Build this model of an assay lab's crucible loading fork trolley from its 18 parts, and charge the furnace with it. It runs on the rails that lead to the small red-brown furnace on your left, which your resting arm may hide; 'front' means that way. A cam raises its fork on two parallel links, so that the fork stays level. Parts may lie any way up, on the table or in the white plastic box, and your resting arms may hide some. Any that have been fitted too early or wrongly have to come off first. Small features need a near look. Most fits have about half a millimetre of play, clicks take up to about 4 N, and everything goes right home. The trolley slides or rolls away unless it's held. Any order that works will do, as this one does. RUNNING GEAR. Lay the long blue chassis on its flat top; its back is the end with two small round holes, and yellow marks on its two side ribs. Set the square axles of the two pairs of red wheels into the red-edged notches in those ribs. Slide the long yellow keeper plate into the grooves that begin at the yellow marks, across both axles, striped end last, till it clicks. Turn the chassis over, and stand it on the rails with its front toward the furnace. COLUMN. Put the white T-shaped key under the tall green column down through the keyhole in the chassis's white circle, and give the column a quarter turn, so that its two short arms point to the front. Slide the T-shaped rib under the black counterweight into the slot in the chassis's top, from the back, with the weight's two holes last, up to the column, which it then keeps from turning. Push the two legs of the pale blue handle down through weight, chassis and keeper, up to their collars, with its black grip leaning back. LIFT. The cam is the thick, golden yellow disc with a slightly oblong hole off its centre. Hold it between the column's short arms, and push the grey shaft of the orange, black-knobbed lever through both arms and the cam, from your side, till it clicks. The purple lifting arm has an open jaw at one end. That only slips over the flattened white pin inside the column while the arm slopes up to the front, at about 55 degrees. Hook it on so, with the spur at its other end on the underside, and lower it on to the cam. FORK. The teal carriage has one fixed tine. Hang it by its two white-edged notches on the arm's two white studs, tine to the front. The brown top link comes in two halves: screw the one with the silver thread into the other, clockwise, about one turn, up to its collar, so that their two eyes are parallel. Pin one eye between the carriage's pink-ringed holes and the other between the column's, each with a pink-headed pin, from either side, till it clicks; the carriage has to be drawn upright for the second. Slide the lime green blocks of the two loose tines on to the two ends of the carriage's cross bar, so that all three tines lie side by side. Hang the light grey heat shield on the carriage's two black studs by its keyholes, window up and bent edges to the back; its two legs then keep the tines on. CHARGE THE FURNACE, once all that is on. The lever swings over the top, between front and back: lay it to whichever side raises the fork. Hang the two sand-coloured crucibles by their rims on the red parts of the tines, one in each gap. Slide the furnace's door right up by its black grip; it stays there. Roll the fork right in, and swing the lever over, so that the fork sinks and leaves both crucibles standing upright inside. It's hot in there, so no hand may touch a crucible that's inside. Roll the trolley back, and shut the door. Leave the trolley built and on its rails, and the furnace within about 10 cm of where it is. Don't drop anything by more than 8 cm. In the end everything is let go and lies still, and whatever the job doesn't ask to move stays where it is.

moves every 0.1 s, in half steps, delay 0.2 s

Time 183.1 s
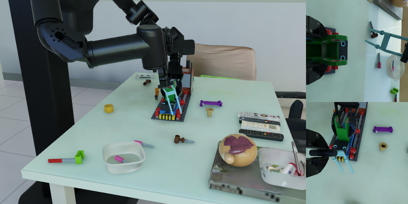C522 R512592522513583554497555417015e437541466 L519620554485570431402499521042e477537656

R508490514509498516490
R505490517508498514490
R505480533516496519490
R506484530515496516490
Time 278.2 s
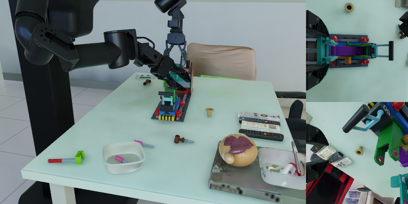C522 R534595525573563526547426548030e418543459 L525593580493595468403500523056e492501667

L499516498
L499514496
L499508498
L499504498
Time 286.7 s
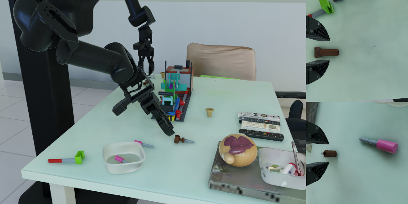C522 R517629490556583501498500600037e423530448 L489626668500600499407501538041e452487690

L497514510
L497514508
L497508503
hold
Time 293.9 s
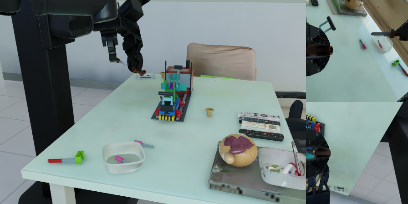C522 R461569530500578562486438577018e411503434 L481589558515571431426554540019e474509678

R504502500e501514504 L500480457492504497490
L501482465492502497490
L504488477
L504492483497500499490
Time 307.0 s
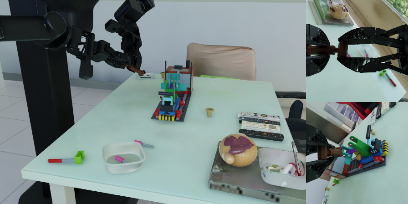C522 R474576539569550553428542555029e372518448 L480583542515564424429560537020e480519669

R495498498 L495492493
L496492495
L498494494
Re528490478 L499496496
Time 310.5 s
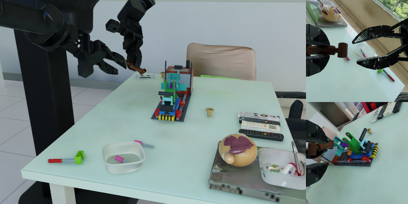C522 R469581528560561552422559521039e379502438 L482581542508561421442567546020e480514672

R511538468473480496500 L526506517505530481490
R511538468473480498500 L526506517504530479490
R511538468471480499500 L530504516503528480490
R513538467471480497500 L530504516503530480490
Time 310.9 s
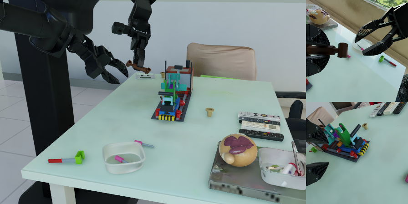C522 R470588522554569548421562499038e380505438 L485582545500562421460572557020e481509674

R511538470473480496500 L532504515503530480490
R511538468473480496500 L532504515503528480490
R511538468473480496500 L529502512503530480490
R511538468473480498500 L528502510503530480490
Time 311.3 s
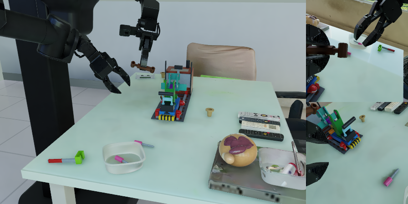C522 R472596515548579539426560470038e381510440 L490583548491564423488575564020e483506673

R511540468473478498500 L530500510503530480490
R511538468471478497500 L528500510503530480490
R511538468471480497500 L530500510501530480490
R510538472473480498500 L528500510501530480490
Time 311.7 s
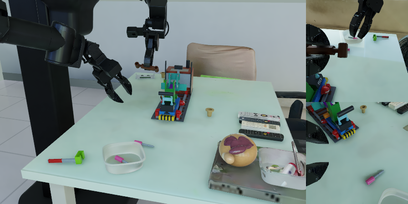C522 R474604508544585529434552446038e383515442 L494583551483567428514574566020e488504670

R510540470473480498500 L528500510503530480490e521502478
R510538470473480496500 L527498508503530480490e521502477
R510538470473478498500 L526498507501530480490
R508540471473478498500 L527498508501530480490
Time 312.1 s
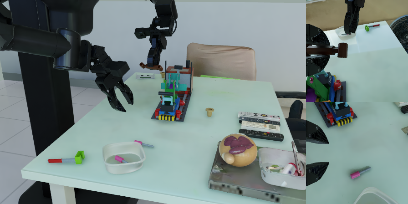C522 R476612502542589518445541427038e385521443 L499584554476571434539569561020e492503666

R511538468471480497500 L527498508501530480490
R506540472471480499500 L527498508501530480490
R508538473473480498500 L525498507501532480490
R508536471476480499500 L525498507501532480490
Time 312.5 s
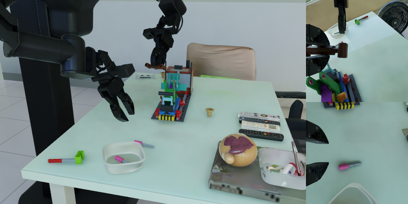C522 R477619495542591505459524412038e388525445 L503584557472575440561562550020e496502661

R507536474476480499500 L525498507501530480490
R506530478480484497500 L525498509503530480490
R501524487485488500500 L523498508503530480490
R501522487485490500500 L522498506501530480490
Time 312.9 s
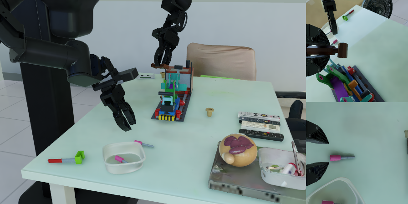C522 R479626490544590495472509405038e390529447 L508585560471580448579551534020e500500657

R503522486485490500500 L518500508501532482490
R500516494492494501500 L517500510501532482490
R499506498 L517500510501532480490
L517502510503532480490
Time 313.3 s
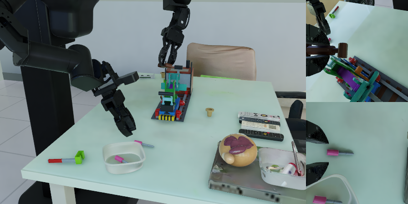C522 R480629487545589490478500403038e392531448 L513585562471584455590540518020e502497655

L516502508503532481490
L516500507502530484490
L511500506500526485490
L505500502501516491490e498502501
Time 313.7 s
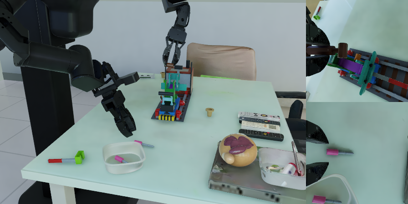C522 R480629487545589490478500402038e392531448 L518585565474589463597526495020e503495654

L503502503500514494490
L508502503501516491490
L504502505501512493490
L506500504500512494490
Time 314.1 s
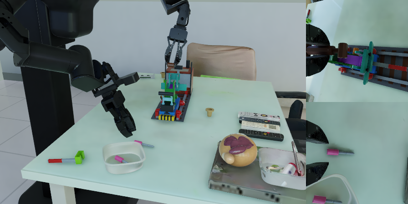C522 R480629487544589490478500402038e392531448 L520585566476591466597519485020e503494653

L508500503501518491490
L506502504501512493490
hold
L497500497
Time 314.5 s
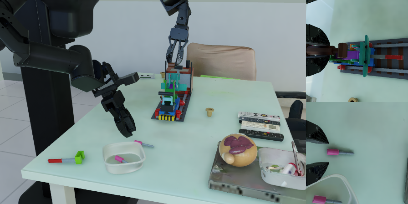C522 R480629487544589490478500402038e392531448 L522585568479593469596514476020e503493654

L497500497
L497500497
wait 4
R511516500499504498500
R517528500499510498500
R516526502502510499500
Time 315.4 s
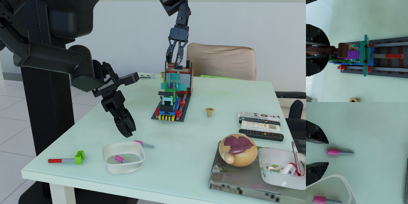C522 R480630487545589489477499403038e392532449 L521585568479593470596513474020e503493654

R513520499
R512516497
R510516498
R511514500500502500500
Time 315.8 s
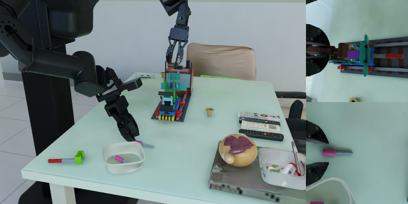C522 R483635487544589487473500404038e393536452 L521585567479593470596513474020e503493654

R506508500
R504508500
R506510498
R506512500
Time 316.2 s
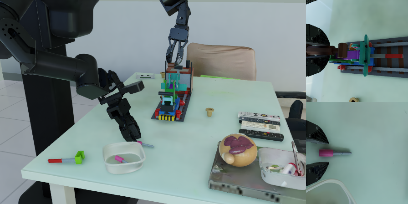C522 R484637486544589487472500404038e395538453 L521585567479593470596513474020e503493654

R506508500501500497461
R503502501502500499461
R499500503500500500471
R498500501500500500485
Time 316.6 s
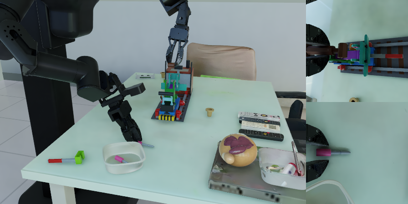C522 R485639486545588487472500404022e395539454 L521585567479593470596513474020e503493654

R499500503500500500485
R499500503500500500485
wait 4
R501470502 L500516500
R499442503 L500530500499500498490
R506428510504500499490 L499532503
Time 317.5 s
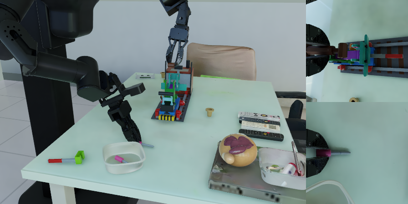C522 R485637487544589487472499404015e395538453 L522586567479593469596513474020e503493653

R508430520506500498490 L499524503
R508430525 L501518502
R507432527503498497490 L501512504
R508432531507498495490 L501504504
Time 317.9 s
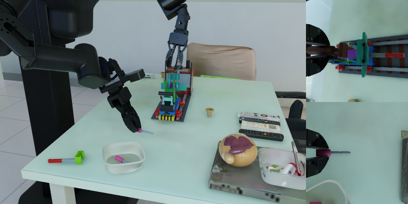C522 R485623491544589489471502404015e394534450 L521591567479593469596512474020e503495653

R509430529505498496490
R509456516
R511458522503500497490
R508450531506500498490
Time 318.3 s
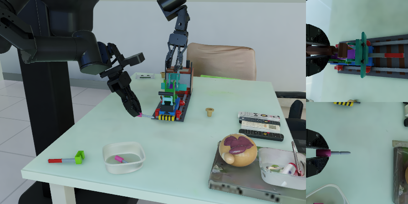C522 R486612497546588492473506404015e395532448 L521592567479593469596513474020e503495653

R514436544509498496490
R510460524505498496490
R513466532505500496490
R511464548507500497490
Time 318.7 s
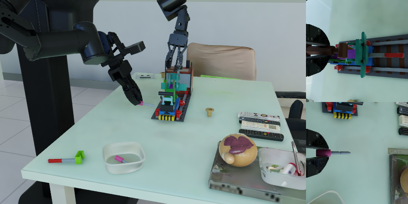C522 R487603503547588496473510404015e396533449 L521592567479593469596512474020e503495653

R515454563512498493490
R509472537507498495490
R508482542507500497490
R511482558509500496490
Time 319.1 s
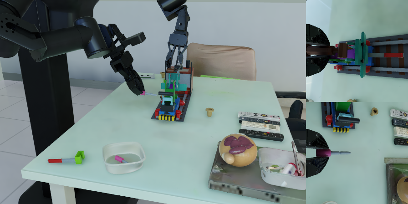C522 R489596512549587501474516405015e398537452 L521592567480593469596513474020e503495653

R514478572513498495490
R508486542507498497490
R508494542507500497490
R513496559509500496490
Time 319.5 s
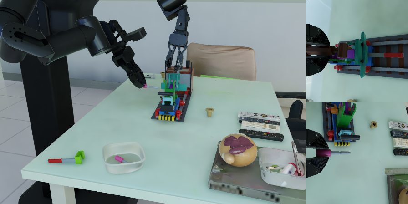C522 R490593524551586507475523406016e400543458 L521592568479593469596513474020e503495653

R511498575514500497490
R508498542507500497490
R506500543507500497490
R511502558509500496490
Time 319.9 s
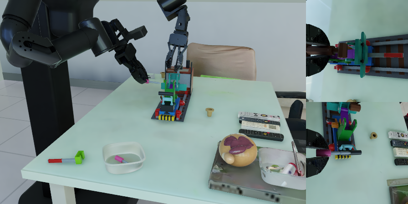C522 R492592535553584513475530408016e402548464 L521592568479593469596513474020e503495653

R509502576514498497490
R505502545508498499490
R505502545508500499490
R511504558511500496490e497522546
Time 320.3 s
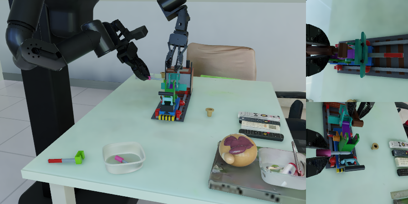C522 R493592546555581519477537410016e403553471 L521592568479593469596513474020e503495653

R509504576514498497490
R503506544506498500490
R505506545507500497490
R511510558511500496490
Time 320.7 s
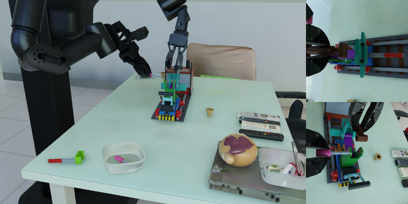C522 R495593558556579525478543413016e403556479 L521592568480593469596513474020e503495653

R505512576514498498490
R504508542506500500490
R504512542506500500490
R509518550507500497490
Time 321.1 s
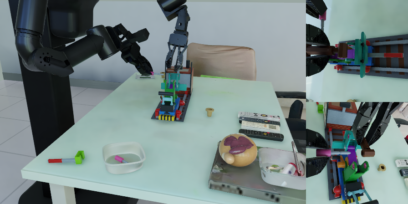C522 R497594568558575530479550416016e404558485 L521592568480593469596513474020e503495653

R505520554510498498490
R501512530
R505512522504500499490
R508510525
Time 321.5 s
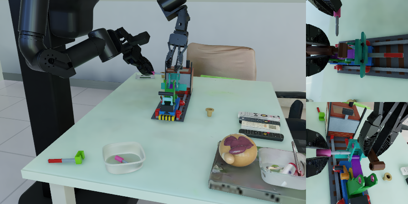C522 R498596577559573535481554418016e404560491 L521592568480593469596513474020e503495653

R503512524504500499490
R504508520
R502510516503500501490e514500498
R502506510e517498493
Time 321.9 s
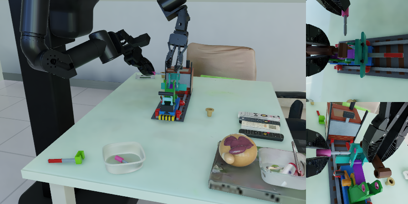C522 R499598582560571536481557420016e405561494 L521592568480593469596513474020e503495653

R510504503
R513504501
R519502503501500497490
R519502503
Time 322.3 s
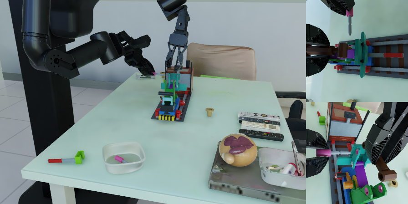C522 R499599584560571537481557420016e407561494 L521592568480593469596513474020e503495653

R512502497e516498491
R507500497e513498490
R503502497
R503504497
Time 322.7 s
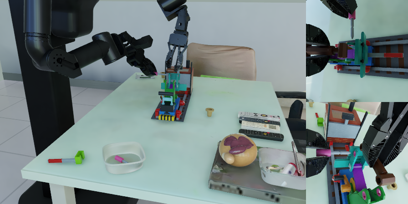C522 R502599585561570538482559421016e409561494 L521592568480593469596513474020e503495653

R503502497
R503502497
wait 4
L500502500499498496490
L500502500498496494490
L496506500
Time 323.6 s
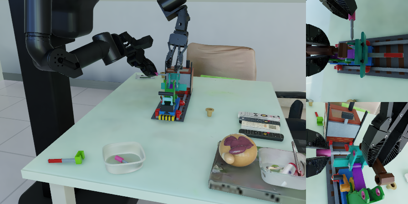C522 R502600585561570537482558421016e409560494 L522592568481593469596511475020e503496653

L497510499
L499512498
L502514499
L500516500
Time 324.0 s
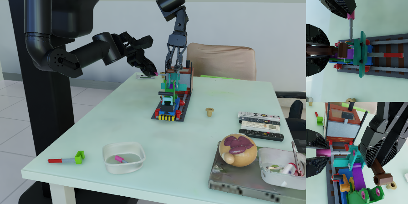C522 R502600585561570537482558421016e409560494 L521593568482593468596510476020e502496654

L497518499
L499518498
L499518498
L499514498
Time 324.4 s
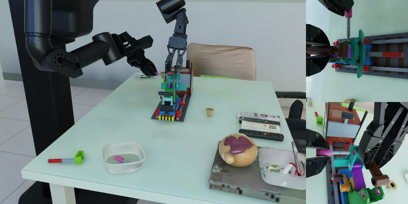C522 R502600585561570537482558421016e409560494 L522596568482593468596510476020e503497654

L499512498
L499512498
L499508498
L499504498
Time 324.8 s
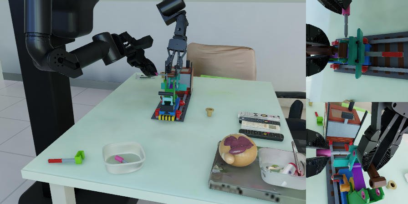C522 R502600585561570537482558421016e409560494 L522598568482593468596510476020e503498653

hold
hold
hold
hold
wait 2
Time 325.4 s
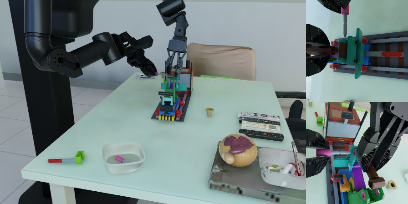C522 R502600585561570537482558421016e409560494 L521599568482593468597510476020e503499653

L499500498
L499502498
hold
L499502498
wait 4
R499500498500504496490
R501500497499508492490
R493504503499506496490
R494504507
R501500504e515498494
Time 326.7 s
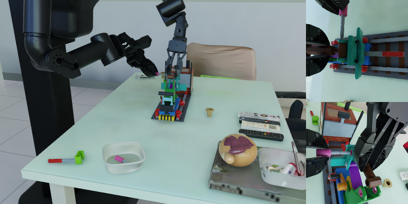C522 R503600583565568535481558421016e408561494 L521599567482593468596510476020e503499652

R507500501e520498490
R512500497
R510502498
R510500498
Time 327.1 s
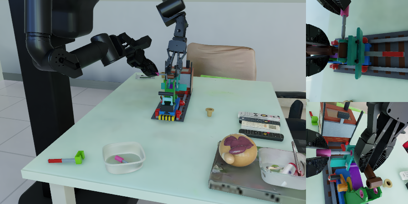C522 R504600584565568534480559421016e410560494 L521599567482593468596510476020e503499652

R511498500
R514498498
R514500498e520496492
R510500498e520496490
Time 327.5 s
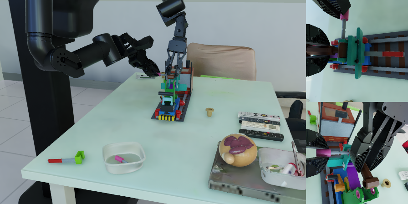C522 R506600583565568534480558421016e411560493 L521599567482593468596510476020e503499652

R507500497
R510500498
R510500498
R512500497
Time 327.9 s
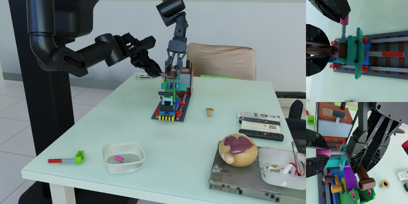C522 R508600583565568534480558421016e414560492 L521599567482593468597510476020e503499652

R514500497
R512500497
R514500497e520496490
R516500496e523494488
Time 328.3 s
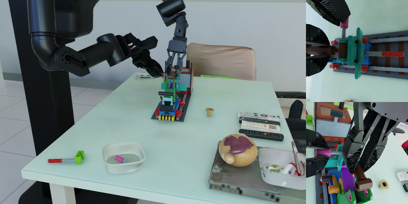C522 R510600583564568535481558421016e416559492 L522599567483593468597510476020e503499652

R500500500500500500490
R500500500 L495500498
L497500499
hold
